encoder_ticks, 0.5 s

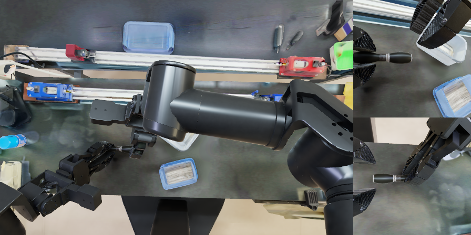R joints -58 -11 87 -93 -56 71 24, 215 108 119, -40 31 -86, 91 -1 -42, 41. L joints 40 65 -24 -125 -24 15 -11, 192 196 69, 39 -46 -80, -90 -1 -43, 21. Camera 289 -19 861, 1 1 -100, 3 -100 -1
1384,1926,3040,992,1409,2853,2321,41,2504,2782,1778,628,1774,2216,1919,21

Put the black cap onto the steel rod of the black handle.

1359,1823,3023,880,1381,2876,2323,49,2371,2751,1760,699,1875,2201,1710,0
